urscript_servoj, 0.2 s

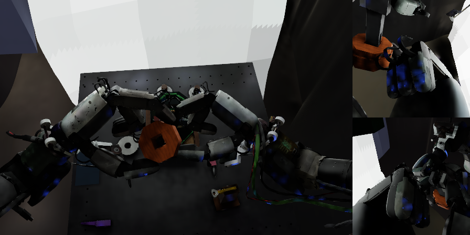R joints -39 -70 63 -3 61 0, 389 19 221, -40 81 43, -91 -29 -31, 24, tips 41 95 66, 43 44 72, 23 74 2, 36 73 -13, 47 71 -29. L joints 41 -56 67 16 -77 -15, 361 48 282, -56 -80 21, 78 -43 45, 55, tips 33 -112 79, 31 -30 82, 25 -73 17, 41 -70 5, 56 -67 -8. Camera 160 47 690, 50 -6 -86, -13 -99 0
servoj([-0.6795, -1.2164, 1.0952, -0.0596, 1.0720, 0.0015]) # right
rq_move(190) # right
set_thumb([0.041, 0.095, 0.066]) # right
set_index([0.043, 0.044, 0.072]) # right
set_middle([0.023, 0.074, 0.002]) # right
set_ring([0.036, 0.073, -0.013]) # right
set_little([0.047, 0.071, -0.029]) # right
servoj([0.7083, -0.9790, 1.1775, 0.2793, -1.3421, -0.2648]) # left
rq_move(107) # left
set_thumb([0.033, -0.112, 0.079]) # left
set_index([0.031, -0.030, 0.082]) # left
set_middle([0.025, -0.073, 0.017]) # left
set_ring([0.041, -0.070, 0.005]) # left
set_little([0.056, -0.067, -0.008]) # left

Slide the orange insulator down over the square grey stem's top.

rq_move(255) # right
servoj([0.7144, -1.0023, 1.1986, 0.2768, -1.3490, -0.2620]) # left
rq_move(223) # left
set_thumb([0.033, -0.113, 0.079]) # left
